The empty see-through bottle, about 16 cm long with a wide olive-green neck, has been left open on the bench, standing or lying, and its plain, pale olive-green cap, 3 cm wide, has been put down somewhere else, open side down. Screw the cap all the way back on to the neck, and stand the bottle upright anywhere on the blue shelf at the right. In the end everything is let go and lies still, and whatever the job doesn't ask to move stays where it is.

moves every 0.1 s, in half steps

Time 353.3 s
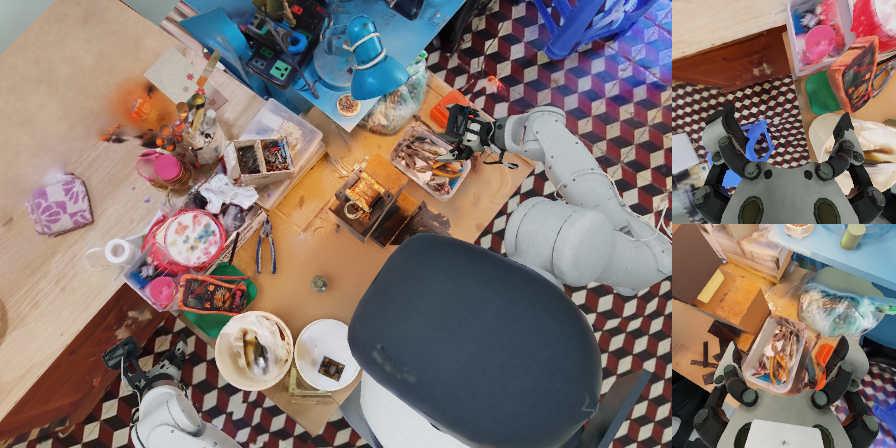C581 R560801348421558520525501597121e638740268 L401796224463581545580502561121e487753150

R493500510487508502460
R488502519475518500460
R483500526472518500460e515482551
R482500524470518502460e515480554
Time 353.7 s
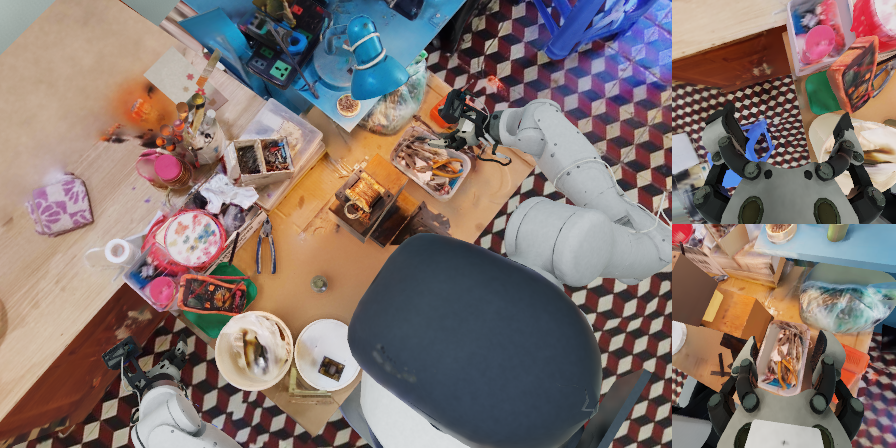C581 R557800352422560519537519591071e639739273 L401796224463581545580502561121e487753150

R488506521470516499470
R485504521472518500485
R483500526473520502500
R483498526473520505500
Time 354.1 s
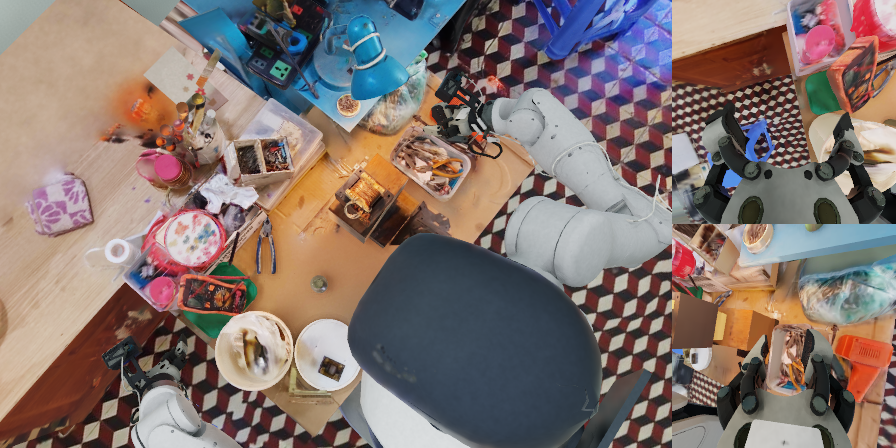C581 R554801357424563517549538578049e638738281 L401796224463581545580502561121e487753150

R486498526473520505500
R486500526473520505500
R485498527473520505500
R486496528473522505500
